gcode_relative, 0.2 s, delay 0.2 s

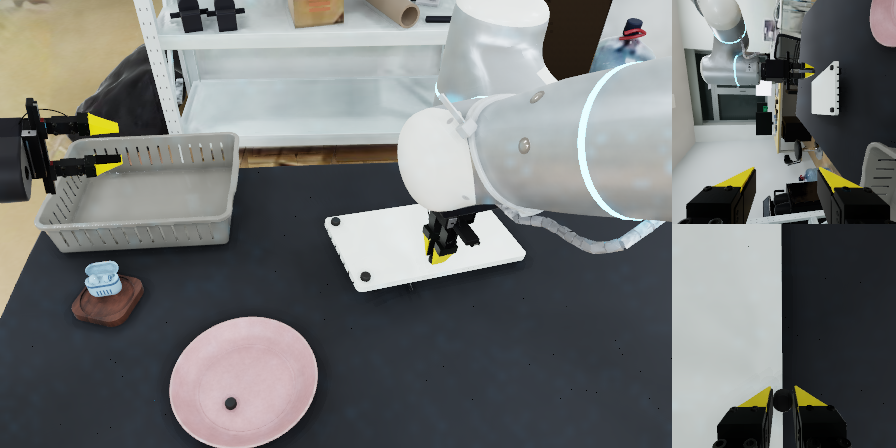R 647 -102 91, -3 8 -100, -94 -35 0, 15. L 702 346 258, 33 -93 -17, -6 17 -98, 46. Camera 81 34 704, 72 1 -70, 0 -100 -1

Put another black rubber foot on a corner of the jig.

T1 G91 G1 X13.2 Y-27.0 Z-2.2 A0.2 B0.1 C-0.1 S8.4
T2 G91 G1 X0.0 Y0.0 Z0.0 A0.0 B0.0 C0.0 S45.9
